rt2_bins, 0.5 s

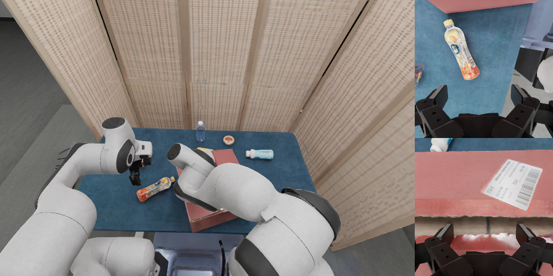R 371 -69 214, 17 -47 -87, -94 -34 0, 85. L 317 258 305, -2 0 -100, -98 -21 2, 85. Camera -90 -44 1080, 63 1 -78, 4 -100 2

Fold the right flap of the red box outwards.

0 141 92 170 140 133 128 0 126 72 122 141 117 197 0
